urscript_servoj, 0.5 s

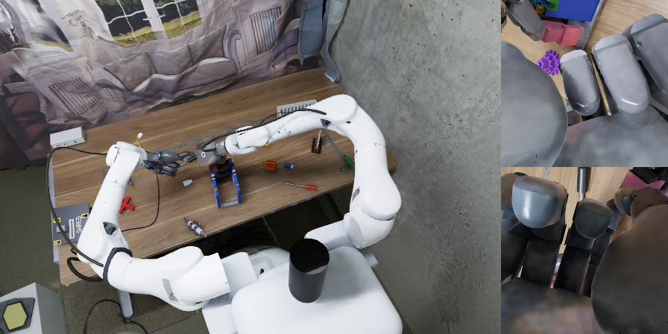R joints 43 -27 -125 -96 -35 -1 14, 571 56 130, 47 -24 -85, -47 -88 -1, 0, tips -40 -162 225, -40 -166 224, -8 -128 156, 13 -124 144, 20 -139 139. L joints 5 53 48 -92 -39 60 -37, 564 145 185, -34 -86 -37, 40 23 -89, 93, tips -70 122 226, -70 230 222, -16 144 139, 0 148 130, 17 150 127. Camera -195 170 1238, 52 -19 -83, -34 -94 0
servoj([0.7518, -0.4636, -2.1844, -1.6831, -0.6064, -0.0211, 0.2406]) # right
rq_move(255) # right
set_thumb([-0.040, -0.162, 0.225]) # right
set_index([-0.040, -0.166, 0.224]) # right
set_middle([-0.008, -0.128, 0.156]) # right
set_ring([0.013, -0.124, 0.144]) # right
set_little([0.020, -0.139, 0.139]) # right
servoj([0.0910, 0.9249, 0.8385, -1.6065, -0.6822, 1.0509, -0.6524]) # left
rq_move(6) # left
set_thumb([-0.070, 0.122, 0.226]) # left
set_index([-0.070, 0.230, 0.222]) # left
set_middle([-0.016, 0.144, 0.139]) # left
set_ring([0.000, 0.148, 0.130]) # left
set_little([0.017, 0.150, 0.127]) # left

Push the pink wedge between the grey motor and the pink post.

servoj([0.6829, -0.4260, -2.0837, -1.3230, -0.3059, 0.3754, 0.1634]) # right
rq_move(0) # left
set_thumb([-0.070, 0.123, 0.226]) # left
set_index([-0.069, 0.230, 0.222]) # left
